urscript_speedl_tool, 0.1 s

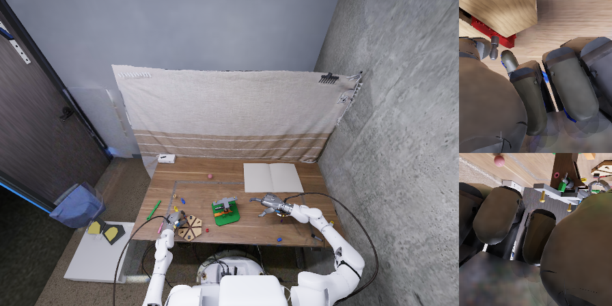R 186 1120 538, -72 69 -7, 47 41 -78, 93, tips -25 -114 238, -29 -220 238, 4 -138 136, 28 -137 128, 36 -151 114. L -292 1282 538, 35 91 21, -56 2 83, 14, tips -51 156 218, -49 176 219, -24 140 124, -1 144 121, 16 150 113. Camera 1317, 1 74 67, 100 -1 0

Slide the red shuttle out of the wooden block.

speedl(in_tool([0.000, 0.000, 0.000, 0.00, 0.00, 0.00]), a=5) # right
rq_move(1) # right
set_thumb([0.000, 0.000, 0.000]) # right
set_index([0.000, 0.000, 0.000]) # right
set_middle([0.000, 0.000, 0.000]) # right
set_ring([0.000, 0.000, 0.000]) # right
set_little([0.000, 0.000, 0.000]) # right
speedl(in_tool([0.004, 0.000, 0.008, 0.00, 0.00, 0.00]), a=5) # left
rq_move(255) # left
set_thumb([0.000, 0.000, 0.000]) # left
set_index([0.000, 0.000, 0.000]) # left
set_middle([0.000, 0.000, 0.000]) # left
set_ring([0.000, 0.000, 0.000]) # left
set_little([0.000, 0.000, 0.000]) # left
